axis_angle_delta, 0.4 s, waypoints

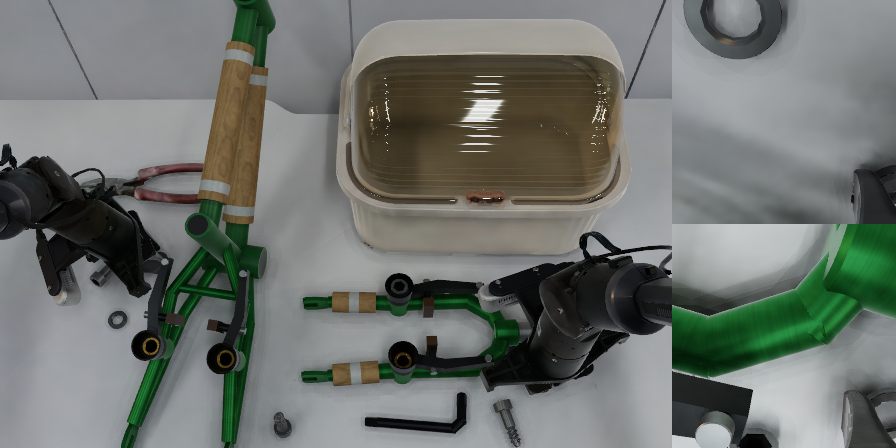R 307 -194 12, 1 0 -100, 35 -94 0, 23. L 471 293 15, 17 -30 -94, 88 48 0, 22. Camera -13 -8 852, 54 6 -84, 3 -100 -5

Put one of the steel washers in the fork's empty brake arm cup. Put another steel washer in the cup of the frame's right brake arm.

right position: -0.3 0.0 -0.5; rotation: 0.03 0.66 -0.75 0.8; gripper: 0.0
left position: -0.4 -0.5 -0.4; rotation: 0.32 0.43 -0.84 1.2; gripper: 0.0
